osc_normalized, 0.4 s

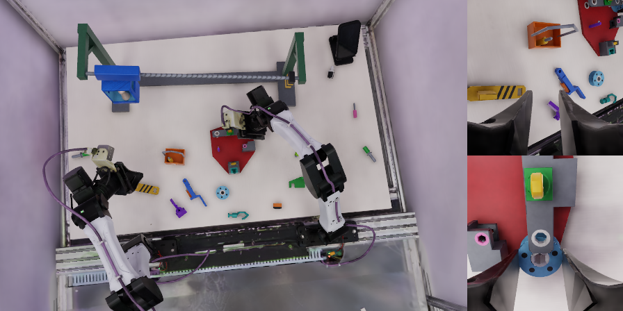R 379 -79 31, 0 49 -87, 100 -2 -1, 46. L 240 293 184, 62 -48 -61, -18 -86 48, 27. Camera 40 21 1391, 19 -3 -98, -10 -99 1

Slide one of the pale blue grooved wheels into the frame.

[0.001, 0.061, 0.003, 0.000, 0.000, 0.000, 0.02, 0.000, 0.000, 0.000, 0.000, 0.000, 0.000, 0.36]
